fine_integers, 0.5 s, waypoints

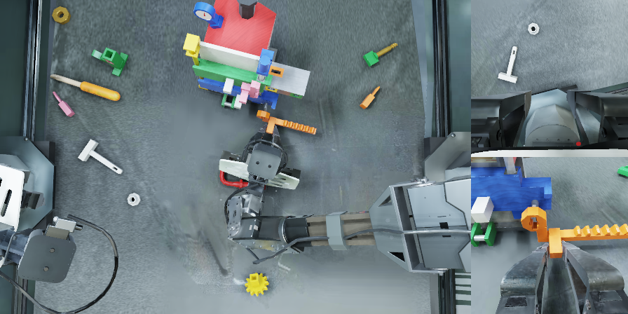R 110 -64 33, 89 -25 -38, -27 -96 2, 12. L -44 294 220, 0 -1 -100, -96 28 0, 37. Camera 2 -2 719, 8 1 -100, -1 -100 -1
10969,-6407,3297,24604,-3235,16438,1232,-4353,29435,22038,18763,-25114,49,3744

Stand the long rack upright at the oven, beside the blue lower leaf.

11443,-6606,3501,24618,-3289,16452,0,-4350,29433,22045,18749,-25122,57,3842
